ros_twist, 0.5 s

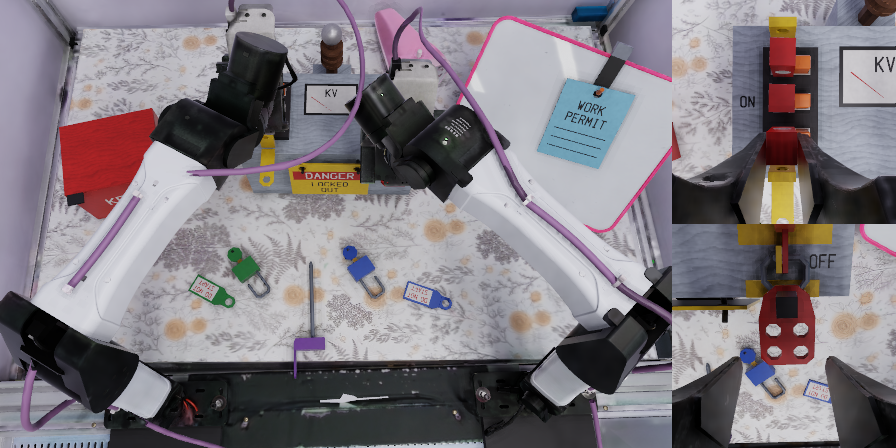R 331 -73 220, 54 -2 -84, -3 -100 0, 61. L 421 121 252, 76 -3 -64, -4 -100 1, 18. Camera 22 27 893, 31 -1 -95, -3 -100 0

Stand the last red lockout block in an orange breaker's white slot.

right_twist: {linear: {x: 0.000, y: 0.000, z: 0.000}, angular: {x: 0.00, y: 0.00, z: 0.00}}
right_gripper: {position: 0.061}
left_twist: {linear: {x: -0.002, y: 0.000, z: -0.011}, angular: {x: 0.00, y: 0.00, z: 0.00}}
left_gripper: {position: 0.005}
